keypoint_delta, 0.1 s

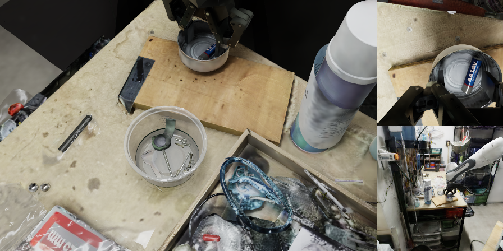R 25 494 403, 1 100 0, 86 -1 -51, 53. Camera 552, 0 89 45, 100 0 0

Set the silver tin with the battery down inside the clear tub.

R495444489466499520528501483
